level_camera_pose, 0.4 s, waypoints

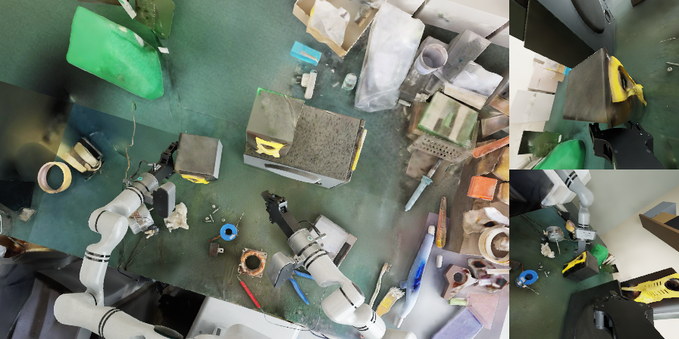R 30 1319 20, -53 43 73, 15 -80 58, 0. L -222 1517 136, 43 70 58, -11 67 -73, 64. Camera 1592, 0 100 6, 100 0 0
R508830255447543573515420558000 L445879284543570558489567427064

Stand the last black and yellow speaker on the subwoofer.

R504835254446543573515420558000 L448880283544570556485567427064
